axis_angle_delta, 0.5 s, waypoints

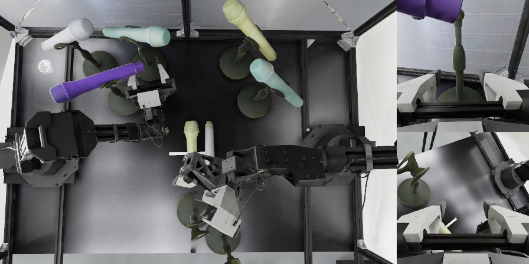R -80 4 294, -32 65 -68, 53 72 45, 64. L 282 137 119, 98 20 0, 20 -98 -1, 64. Camera 4 -14 927, 8 -1 -100, 0 -100 1

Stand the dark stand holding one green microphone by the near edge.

right position: 0.0 0.0 0.0; rotation: 0.02 -0.54 0.84 0.1; gripper: 6.5
left position: 3.3 0.7 0.3; rotation: -0.99 -0.04 0.16 0.4; gripper: 4.7
